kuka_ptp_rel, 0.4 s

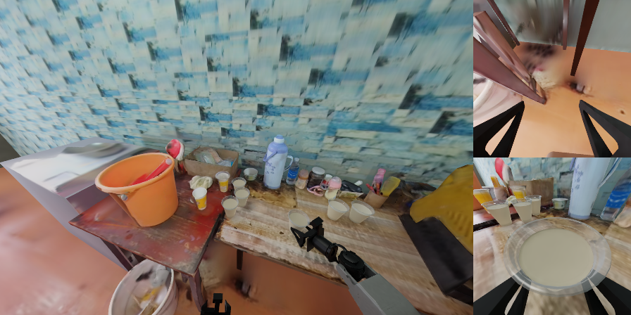R joints 15 -33 3 114 -28 -18 13, 543 -235 63, 86 45 -25, 46 -89 -1, 69. L joints -26 5 -14 -85 2 8 -18, 376 162 -301, 79 10 -61, 1 -99 -14, 90. Torso joints -391. Base. Camera 148 60 657, 88 0 -48, 0 -100 0

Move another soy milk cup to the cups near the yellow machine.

R: PTP_REL {A1 3.95, A2 -0.22, A3 -5.26, A4 0.71, A5 -1.33, A6 0.48, A7 -2.28}
R: GRIP(65.3)
SET_base({forward 0.0, left 0.0, turn_left -0.05})
